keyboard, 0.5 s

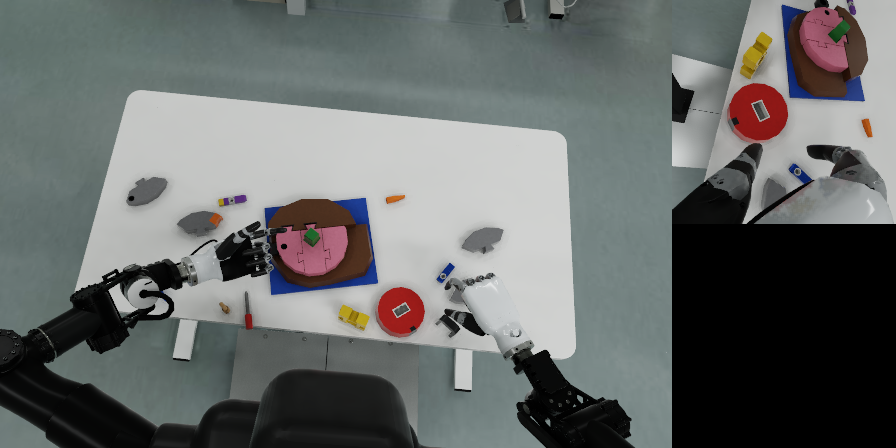R 238 1053 229, -57 77 27, -3 -35 93, 37, tips 15 124 189, 17 178 205, -4 127 155, -24 136 149, -45 144 144. L -103 969 332, 75 -52 41, 47 85 23, 75, tips -1 89 200, -2 193 212, 23 124 157, 41 135 149, 59 146 140. Camera 1223, 2 94 34, 100 -2 0

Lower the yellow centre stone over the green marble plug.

R> d29 r7 s18 e4 j5 z4 L> d62 f85 s57 k45 q7 l25 z4
